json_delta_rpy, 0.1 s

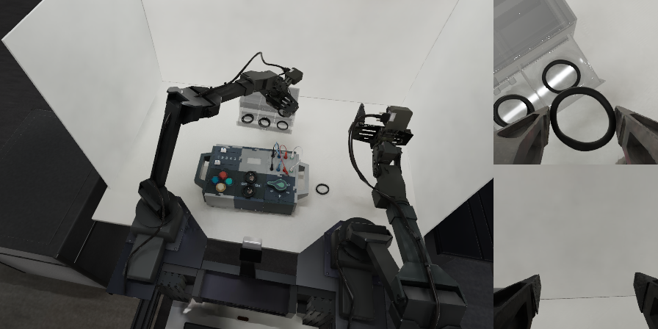R 293 -285 373, 100 4 -3, 4 -100 -6, 67. L 460 -35 164, 30 -25 -92, -62 -78 1, 46. Camera -340 -30 976, 55 9 -83, 16 -99 0

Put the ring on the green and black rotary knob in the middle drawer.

{"left": {"position": {"x": 2.1, "y": 0.5, "z": -3.2}, "rotation": {"roll": -0.2, "pitch": 0.1, "yaw": 0.3}, "grip": 0.35}}
